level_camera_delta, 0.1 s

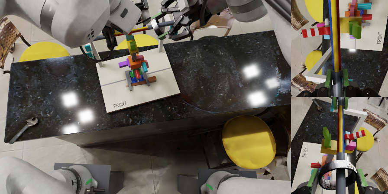R 35 564 433, -80 59 -9, -27 -22 94, 59. L -120 539 388, -10 97 23, 26 25 -93, 15. Camera 917, -1 95 32, 100 1 0

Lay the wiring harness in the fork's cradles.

R496497501500501502459 L500500500500500500485
